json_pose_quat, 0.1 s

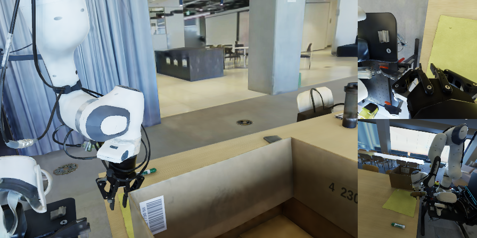R 315 175 86, -22 0 -97, 97 12 -22, 34. Camera 277 -449 543, 35 88 -33, 92 -39 -6
{"arm": {"position": [0.315, 0.175, 0.086], "rotation": [0.085, -0.658, -0.745, 0.074], "gripper": 0.034}}

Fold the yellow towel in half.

{"arm": {"position": [0.322, 0.185, 0.041], "rotation": [0.094, -0.700, -0.703, 0.088]}}
